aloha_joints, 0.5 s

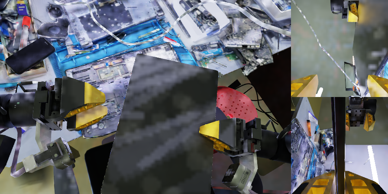R joints 49 84 23 60 -20 -91, 216 -66 195, 36 93 -2, 1 2 100, 8. L joints -20 92 46 46 76 89, 285 131 250, -10 -100 0, -1 0 -100, 56. Camera 157 109 591, 35 -16 -92, -19 -98 10
[-0.343, 1.614, 0.805, 0.811, 1.335, 1.557, 0.60, 0.851, 1.466, 0.399, 1.043, -0.342, -1.584, 0.08]

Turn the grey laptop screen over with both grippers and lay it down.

[-0.324, 1.524, 0.855, 0.661, 1.299, 1.563, 0.60, 1.068, 1.752, 0.503, 1.209, 0.268, -1.568, 0.00]
